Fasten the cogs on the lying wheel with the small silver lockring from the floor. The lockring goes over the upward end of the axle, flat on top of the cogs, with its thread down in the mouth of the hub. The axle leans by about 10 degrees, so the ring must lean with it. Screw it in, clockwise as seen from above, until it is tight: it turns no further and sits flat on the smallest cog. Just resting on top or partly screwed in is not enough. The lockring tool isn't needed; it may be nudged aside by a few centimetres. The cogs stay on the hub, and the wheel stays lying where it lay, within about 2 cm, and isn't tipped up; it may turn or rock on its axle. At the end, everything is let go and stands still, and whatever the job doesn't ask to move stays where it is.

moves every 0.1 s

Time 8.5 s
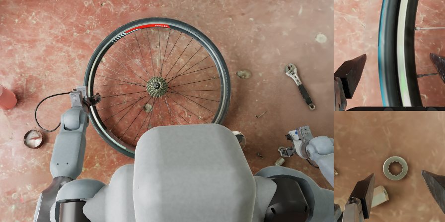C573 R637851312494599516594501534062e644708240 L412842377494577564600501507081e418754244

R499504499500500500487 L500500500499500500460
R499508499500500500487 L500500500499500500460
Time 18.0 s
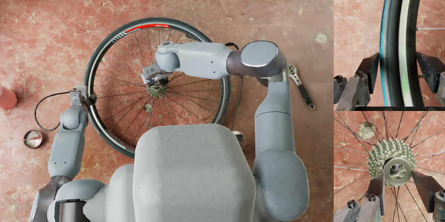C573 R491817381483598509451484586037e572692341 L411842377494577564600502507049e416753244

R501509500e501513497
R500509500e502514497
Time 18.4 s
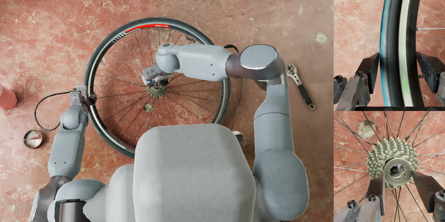C573 R491820381483598509451484586037e572696340 L411842377494577564600502507049e416753244

hold
hold
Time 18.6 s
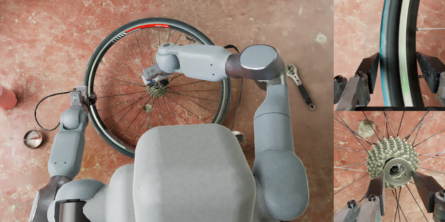C573 R491821381483598509451484586037e572696340 L411842377494577564600502507049e416753244

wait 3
R500502498
R501504497499500499490
R501506498
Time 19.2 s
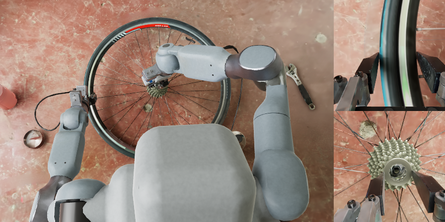C573 R491822381484598508451485586037e571697340 L411842377494577564600502507049e416753244

R501507501
R502505501
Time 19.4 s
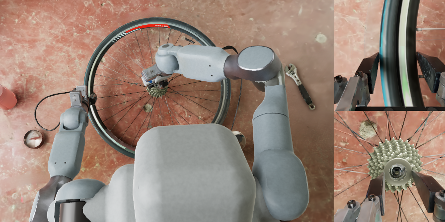C573 R491823381484598508451485586037e570698340 L411842377494577564600502507049e416753244

R502503500
Re501505499
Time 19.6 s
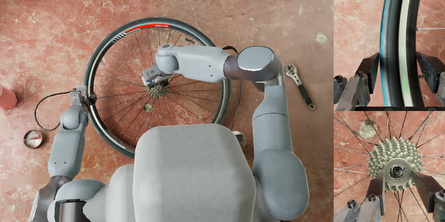C573 R491823381484598508451485586037e570698339 L411842377494577564600502507049e416753244

hold
hold
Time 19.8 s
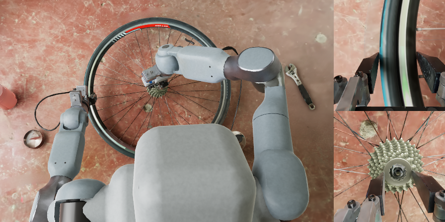C573 R491823380484598508451485586037e571699339 L411842377494577564600502507049e416753244

hold
hold
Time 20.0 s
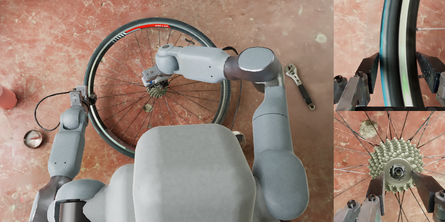C573 R491823380484598507451485586037e571699339 L411842377494577564600502507049e416753244

hold
hold
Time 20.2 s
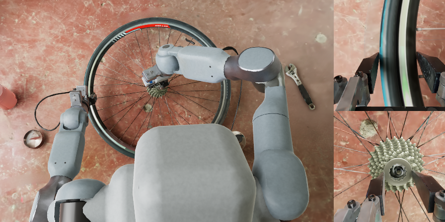C573 R491823380484598508451485586037e571699339 L411842377494577564600502507049e416753244

R501500501
R501501501
R500503501
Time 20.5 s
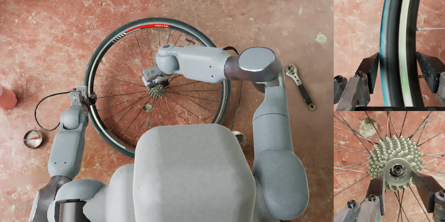C573 R492823381484598508451485586037e571699339 L411842377494577564600502507049e416753244

R499504500
R499504500
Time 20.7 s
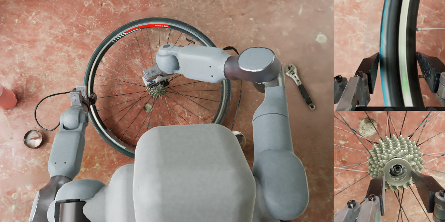C573 R492824381484598508451486586037e571699339 L411842377494577564600502507049e416753244

R499504500e501508498
R499503499e501508498
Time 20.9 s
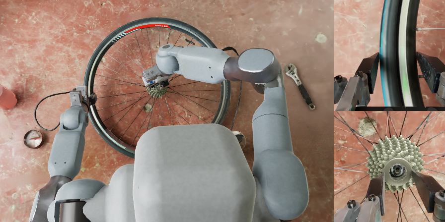C573 R492824381484598508451485586037e571700339 L411842377494577563600502507049e416753244

hold
hold
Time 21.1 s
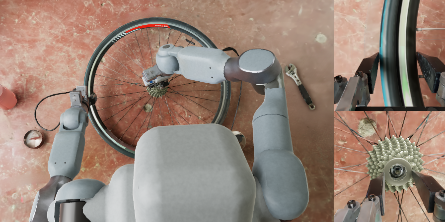C573 R491824381484598508451485586037e571701339 L411842377494577563600502507049e416753244

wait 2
R500503499
R500505499500500499490
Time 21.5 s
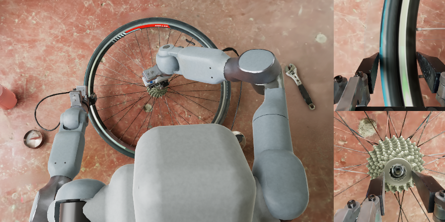C573 R491825381484598508451485586037e571701339 L411842377494577563600502507049e416753244

R500505500
R500505500
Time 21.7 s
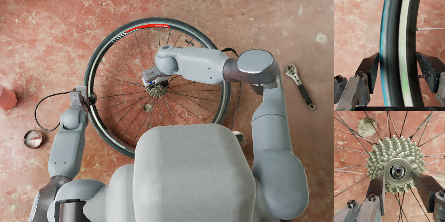C573 R491826381485598508451485586037e570702338 L411842377494577563600502507049e416753244

R500504500
R500503500
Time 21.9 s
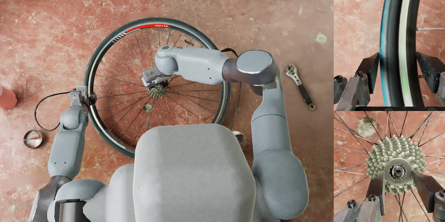C573 R491826381485599508451486586037e570702338 L411842377494577563600502507049e416753244

R500502500e503507497
R500502499e503507497
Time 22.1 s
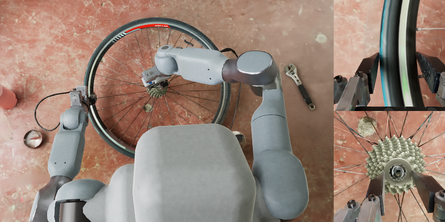C573 R491826381485599508450486586037e570703338 L411842377494577563600502507049e416753244

R500502499
R501502499
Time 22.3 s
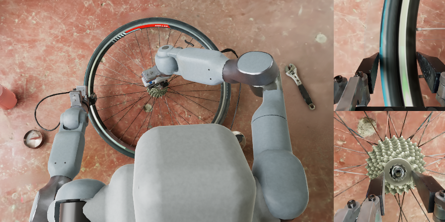C573 R491826381485599508451486586037e571703338 L411842377494577563600502507049e416753244

R501502499
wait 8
R501501499500508501490
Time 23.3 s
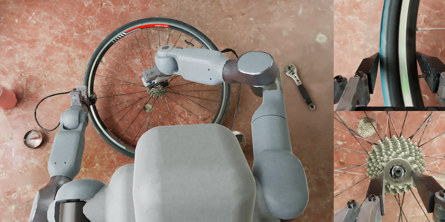C573 R491826381485599508451486586037e571703338 L411842377494577563600502507049e416753244

R501501499500516503490
R501501499500519503490
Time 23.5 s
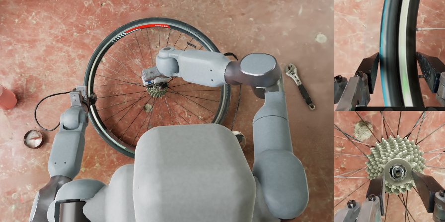C573 R491826381484598510465485592037e573706337 L411842377494577563600502507049e416753244

R501500499500519503490
R500500499500516503490
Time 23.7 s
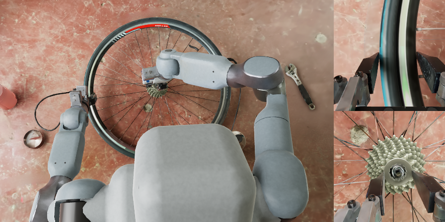C573 R492826381484598512475484595037e575708336 L411842377494577563600502507049e416753244

R500500499500514503490
R500500499500511502490
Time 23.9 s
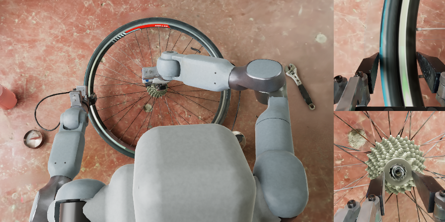C573 R492826381483597514487483598037e577710335 L411842377494577563600502507049e416753244

R500500499499509502490
R501500500500507501490
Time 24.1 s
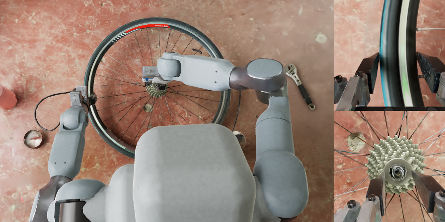C573 R492826381482597514493484598037e577709335 L411842377494577563600502507049e416753244

R501500500500507501490
R501500500500507501490
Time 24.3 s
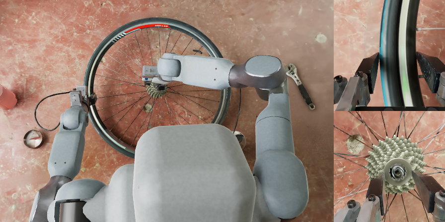C573 R492826381482597515498484599037e576706336 L411842377494577563600502507049e416753244

R501500500500507501490
R501500499501507500490
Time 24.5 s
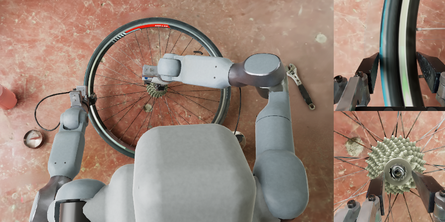C573 R492826381482597517506484599037e575704337 L411842377494577563600502507049e416753244

R501500499501507500490
R501500499500506501490
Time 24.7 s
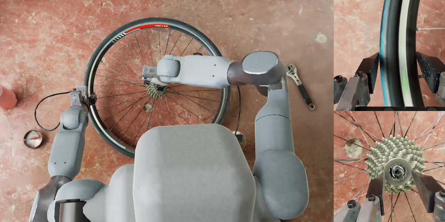C573 R492826381483597518511484598037e574702338 L411842377494577563600502507049e416753244

R500500499500507501490
R500500499500508501490e497495502
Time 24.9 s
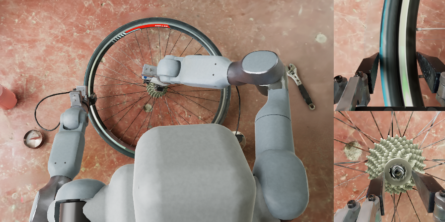C573 R492826381483597519518484597037e574701338 L411842377494577563600502507049e416753244

R500500499500507501490
R500500500500508502490
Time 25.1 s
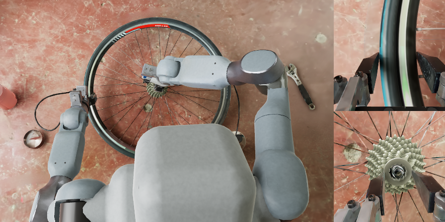C573 R492826381483596520523484596037e574701338 L411842377494577563600502507049e416753244

R500500499500510502490
R500500499500514503490e501501500
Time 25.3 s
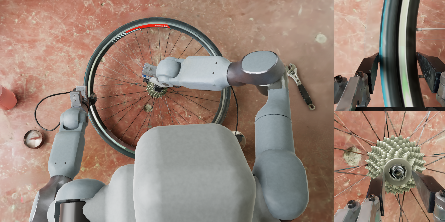C573 R492826381483596522532485594037e574701338 L411842377494577563600502507049e416753244

R500500499500517503490
R500500499500518503490
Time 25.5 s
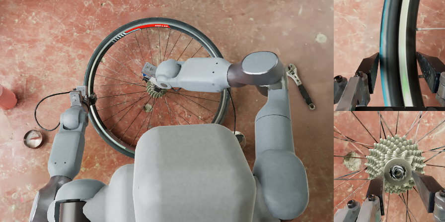C573 R492826381484596524544485589037e575703338 L411842377494577563600502507049e416753244

R500500499500518503490
R500500499499518504490e500505498
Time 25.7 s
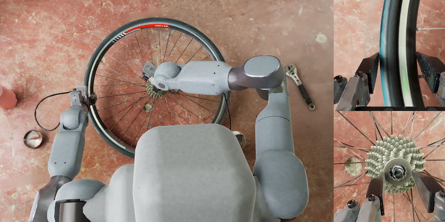C573 R492826381485595526556487582037e576706336 L411842377494577563600502507049e416753244

R500500499499518504490e497500500
R501501499500515502490
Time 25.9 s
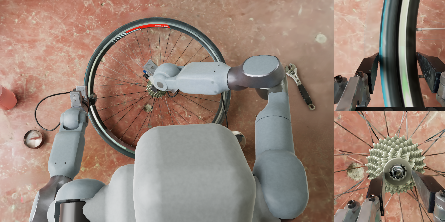C573 R493826381486595527566489574037e575706337 L412842377494577563600501507049e416753244

R500501499501512502490
R500501499500511502490
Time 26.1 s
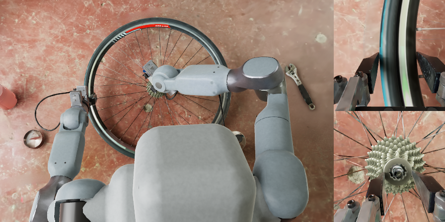C573 R493826381488595529572489568037e575707336 L412842377495577563600501507049e416753244

R500501499499512503490e497500500
R500501499499508502490e497497502
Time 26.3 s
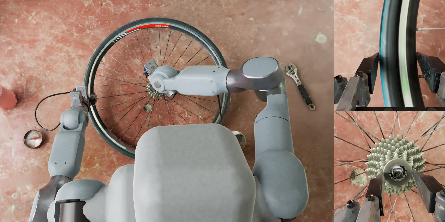C573 R493826381488595529577490563038e575708336 L412842377495577563600502507049e416753244

hold
hold
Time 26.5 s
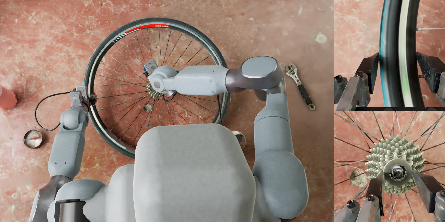C573 R493826381489595529578490562038e574707336 L412842377495577563600502507049e416753244

hold
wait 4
R500501499500500500514
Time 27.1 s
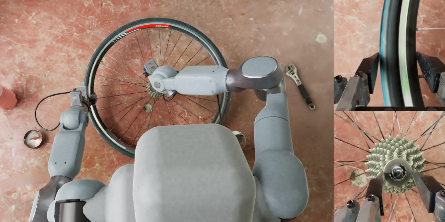C573 R493826381489595529578490562038e575707336 L412842377495577563600502507049e416753244

R500501499500500500514
R500501499500500500512
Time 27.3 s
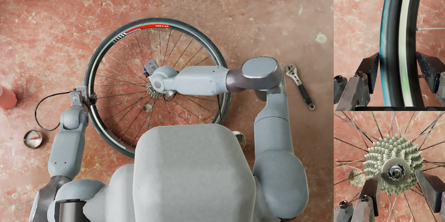C573 R493826381489595530578490561048e575707336 L412842377495577563600501507049e416753244

R498500499500499500505
R497500498
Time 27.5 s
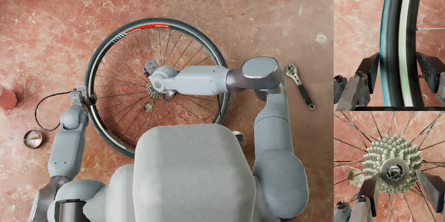C573 R494826381489595530578490561050e575707336 L412842377495577563600501507049e416753244

R497500498
R497500498
R497500498
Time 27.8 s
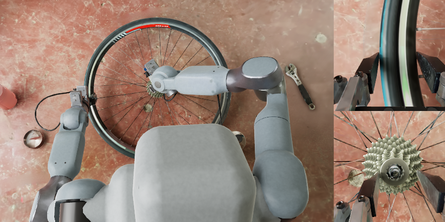C573 R494826381489595530578490561051e575707336 L412842377495577563600501507049e416753244

R497496497500499501511 L500500500500500500528
R497492497500499501511 L500500500500500500528
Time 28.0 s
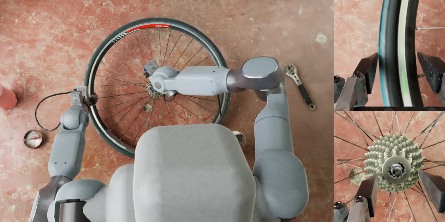C573 R493826380489595529578491562056e575707336 L412842377495577563600501507060e416753244

R497482498500500500508 L499497499500500500523
R498472500 L497493498500499500507
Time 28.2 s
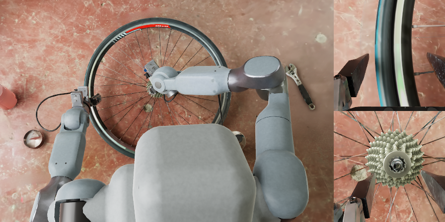C573 R494824378490595528578490561061e576705337 L413842376496578563600500507075e416753243

R496461500e508473507 L496481489
R496457498e509469508 L496471481e480486476
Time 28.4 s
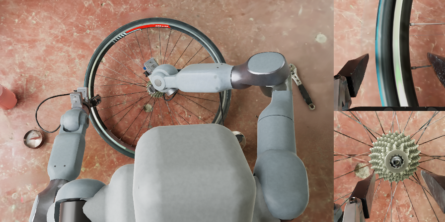C573 R494817377490596528579491561061e578701338 L413839373495578562600500508075e414751240

R496454499 L496462475e474480469
R497454497 L499459471
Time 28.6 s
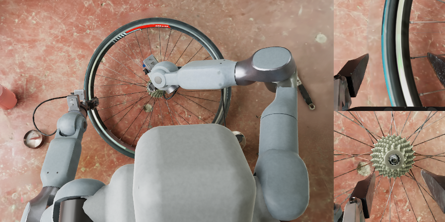C573 R494811376490595528579490561061e579697339 L413833369495578562600500508075e410748235

R496470500 L501474483
R496485503 L498488496
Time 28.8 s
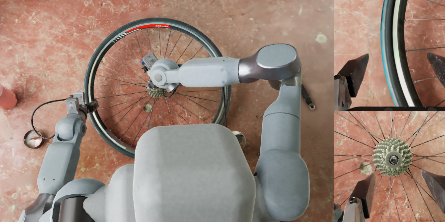C573 R493804376489595529578490561061e581693339 L414828364495578563600500507075e409746230

R498496502 L496496502
R498496502 L495497502
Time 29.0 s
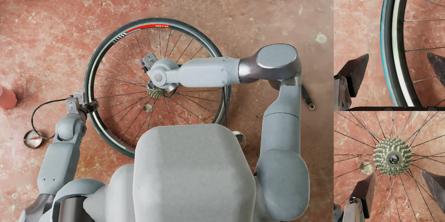C573 R493804376489595528578491562061e581693339 L414828364496578563600500507075e408746230

R499496503 L495497502
R498496503 L495497502
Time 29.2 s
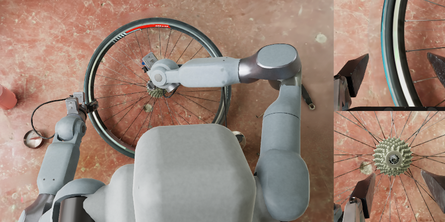C573 R493804376489595529578490562061e581693339 L414827364495578563600500507075e408746230

R499497503 L496498502
R499498502 L498498501
